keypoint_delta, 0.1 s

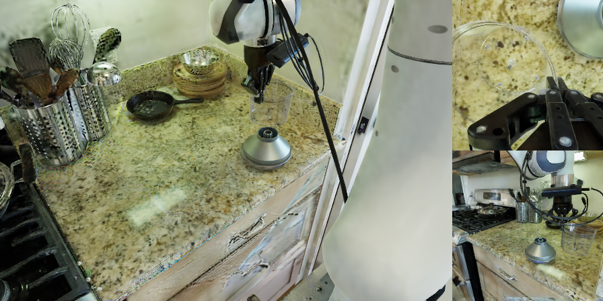R 92 454 794, 7 100 6, -60 9 -79, 5. Camera 580, 0 63 78, 100 0 0

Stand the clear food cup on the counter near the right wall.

R494530512499500504505500512
